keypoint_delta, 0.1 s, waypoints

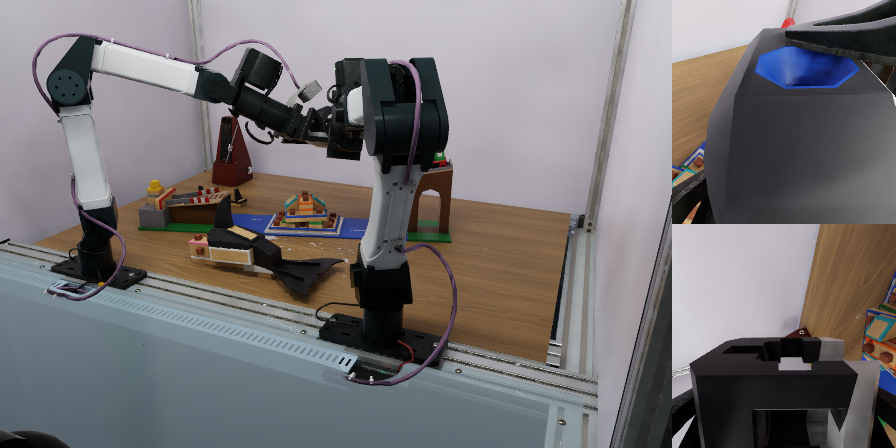R 14 243 1157, -10 32 94, -9 94 -33, 82. L -31 260 1148, 86 47 21, 37 -26 -89, 82. Camera 503, 0 37 93, 100 0 0

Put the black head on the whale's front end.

R500500500499512495501488505 L508497501500493499509491493
